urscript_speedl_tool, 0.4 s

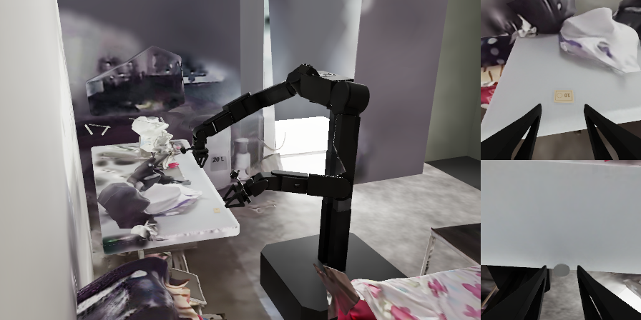R -210 786 2086, -1 100 0, -37 0 93, 42. L -56 759 1573, -86 49 -15, -17 0 99, 59. Camera 798, 0 34 94, 100 0 0

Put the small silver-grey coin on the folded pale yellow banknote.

speedl(in_tool([0.004, -0.004, -0.003, -0.02, 0.01, -0.01]), a=5) # right
rq_move(228) # right
speedl(in_tool([0.000, 0.000, 0.000, 0.00, 0.00, 0.00]), a=5) # left
rq_move(101) # left
